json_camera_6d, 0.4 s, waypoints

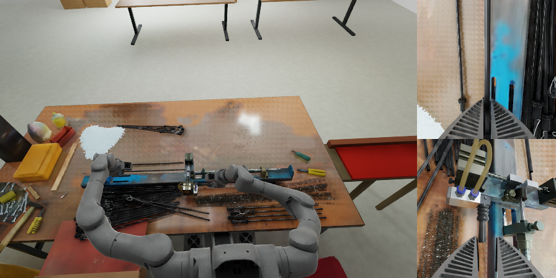R 1 269 1297, -42 32 85, -5 -94 34, 28. L -549 208 1329, -13 32 94, 3 95 -32, 8. Camera 1295, -2 -65 -76
{"right": {"position": [0.001, 0.269, 1.297], "rotation": [-0.907, -0.100, -0.408, -0.048, -0.941, 0.336], "gripper": 0.028}, "left": {"position": [-0.549, 0.208, 1.329], "rotation": [0.990, 0.011, 0.137, 0.033, 0.948, -0.316], "gripper": 0.008}}

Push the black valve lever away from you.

{"right": {"position": [-0.010, 0.277, 1.321], "rotation": [-0.913, -0.097, -0.397, -0.050, -0.938, 0.343], "gripper": 0.030}, "left": {"position": [-0.549, 0.229, 1.350], "rotation": [0.991, 0.008, 0.132, 0.034, 0.949, -0.314], "gripper": 0.000}}
